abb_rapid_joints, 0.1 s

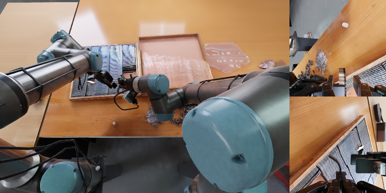R joints 116 -67 129 -192 -68 66, 428 155 98, 38 60 -71, 37 60 71, 4. L joints 80 -75 115 -109 -131 30, 417 196 117, -37 -60 -71, 37 60 -71, 42. Camera 48 24 787, 42 1 -91, -1 -100 -2
T_ROB_R: MoveAbsJ [115.7,-66.7,128.9,-192.4,-67.7,65.8], vmax, fine, tool0;
T_ROB_R: g_MoveTo 3.5;
T_ROB_L: MoveAbsJ [80.2,-75.5,115.0,-109.0,-131.1,29.9], vmax, fine, tool0;
T_ROB_L: g_MoveTo 42.0;

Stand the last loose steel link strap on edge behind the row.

T_ROB_R: g_MoveTo 0.0;
T_ROB_L: MoveAbsJ [87.3,-75.4,110.4,-99.2,-128.0,38.1], vmax, fine, tool0;
T_ROB_L: g_MoveTo 41.8;
